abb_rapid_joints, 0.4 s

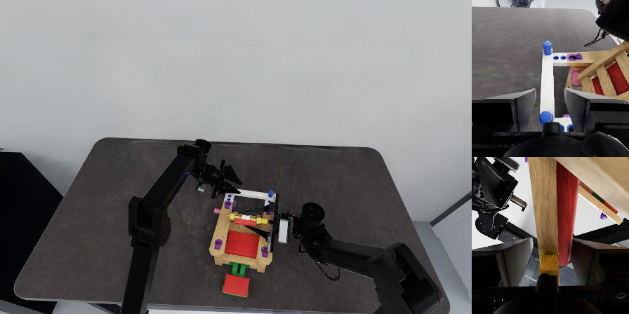R joints 27 97 40 56 -56 -31, 299 7 194, 11 99 -1, -87 9 -48, 41. L joints -14 135 126 -71 60 -105, 437 38 158, -14 -86 -49, -99 13 7, 36. Camera -55 41 886, 66 1 -75, 4 -100 2
T_ROB_R: MoveAbsJ [27.0,97.2,40.3,56.2,-55.8,-31.0], vmax, fine, tool0;
T_ROB_R: g_MoveTo 40.6;
T_ROB_L: MoveAbsJ [-14.0,135.3,126.2,-70.9,60.0,-104.7], vmax, fine, tool0;
T_ROB_L: g_MoveTo 35.6;

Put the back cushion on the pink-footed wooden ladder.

T_ROB_R: g_MoveTo 40.8;
T_ROB_L: MoveAbsJ [-10.4,122.5,116.2,-75.0,49.5,-96.6], vmax, fine, tool0;
T_ROB_L: g_MoveTo 37.1;
